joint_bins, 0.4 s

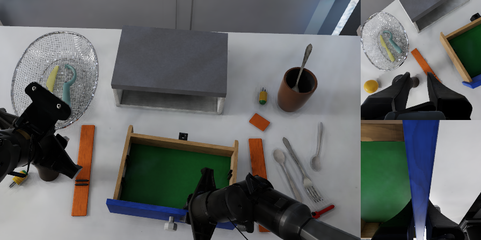R joints 47 92 -49 27 34 120, 208 -23 86, 7 41 -91, -99 10 -3, 12. L joints -16 68 -60 1 53 18, 300 223 248, 54 -10 -83, -52 -82 -23, 27. Camera 5 7 861, 49 -1 -87, 2 -100 3

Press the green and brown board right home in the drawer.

128 128 128 129 128 127 0 128 128 128 128 128 128 72
